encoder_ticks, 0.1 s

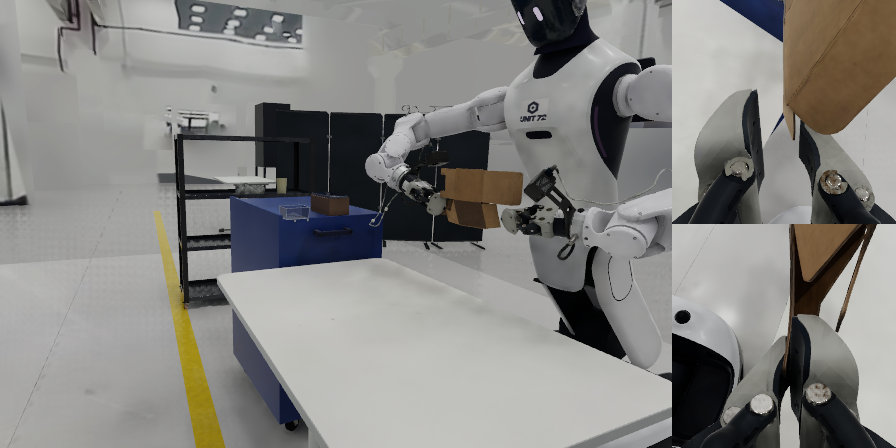R joints -9 -30 -2 -96 -48 -57 -13, 338 -97 233, -18 89 -43, 98 20 0, 0. L joints 81 -36 -60 -105 27 -48 -1, 314 94 232, 25 -97 1, -86 -22 46, 16. Camera 1152 790 377, -48 -86 -16, -88 48 1
1951,1708,2025,953,1505,1400,1901,0,2972,1639,1361,850,2355,1505,2039,16

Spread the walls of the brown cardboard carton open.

1951,1708,2025,953,1505,1400,1901,0,2919,1603,1408,854,2349,1538,2008,16
